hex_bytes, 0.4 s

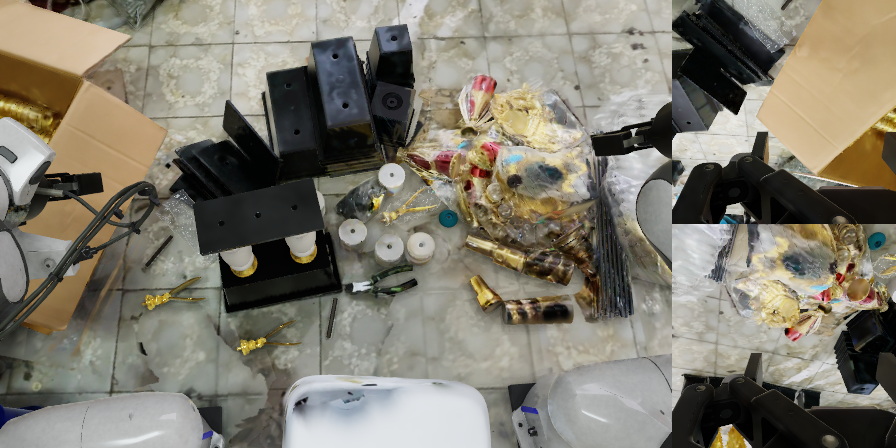R 403 745 425, -11 88 46, -96 2 -28, 89. L -396 739 347, -2 88 48, -100 2 -8, 88. Camera 1134, -2 93 36, 100 2 0

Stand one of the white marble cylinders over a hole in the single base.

77FB6CACD5EC88C2E5225800800800800800800014
